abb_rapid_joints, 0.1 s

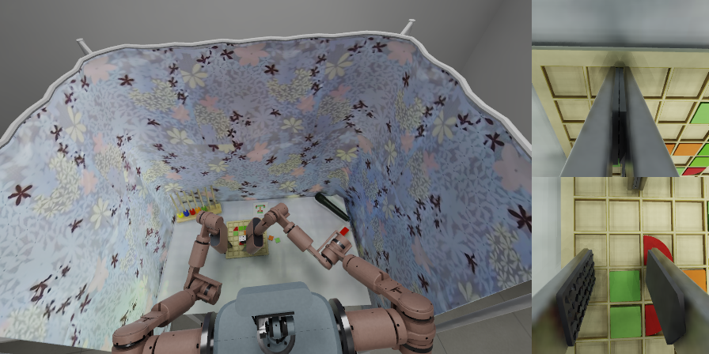R joints -40 110 56 -51 32 82 -50, 461 109 36, 6 43 -90, 100 -1 6, 35. L joints -122 -108 111 -88 -8 118 -121, 476 190 21, 1 -21 -98, 100 0 1, 0. Camera -78 10 1220, 64 -4 -77, -9 -100 -3
T_ROB_R: MoveAbsJ [-39.8,109.6,55.8,-50.5,32.1,82.3,-50.4], vmax, fine, tool0;
T_ROB_R: g_MoveTo 34.7;
T_ROB_L: MoveAbsJ [-121.7,-108.5,110.8,-88.2,-7.9,117.7,-121.3], vmax, fine, tool0;
T_ROB_L: g_MoveTo 0.0;

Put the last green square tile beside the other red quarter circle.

T_ROB_R: MoveAbsJ [-38.0,109.0,53.8,-51.3,34.3,83.0,-48.9], vmax, fine, tool0;
